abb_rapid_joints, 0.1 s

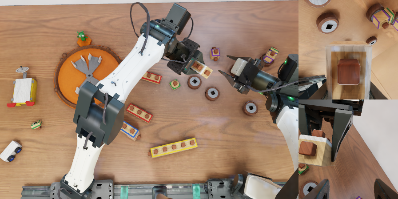R joints -14 78 42 0 -59 -64, 356 -200 218, 64 71 -30, 74 -44 52, 46. L joints -35 130 118 -55 40 -85, 372 -126 171, -10 -70 -71, 70 -56 45, 31. Camera 23 33 887, 32 0 -95, -1 -100 0
T_ROB_R: MoveAbsJ [-14.5,78.5,42.4,0.0,-58.6,-64.5], vmax, fine, tool0;
T_ROB_R: g_MoveTo 45.9;
T_ROB_L: MoveAbsJ [-35.4,129.9,118.3,-55.3,40.4,-84.7], vmax, fine, tool0;
T_ROB_L: g_MoveTo 31.0;

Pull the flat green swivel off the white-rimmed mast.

T_ROB_R: MoveAbsJ [-14.7,78.6,42.1,-0.2,-59.1,-65.0], vmax, fine, tool0;
T_ROB_R: g_MoveTo 46.3;
T_ROB_L: MoveAbsJ [-46.4,124.1,105.7,-57.2,15.1,-78.9], vmax, fine, tool0;
T_ROB_L: g_MoveTo 0.0;
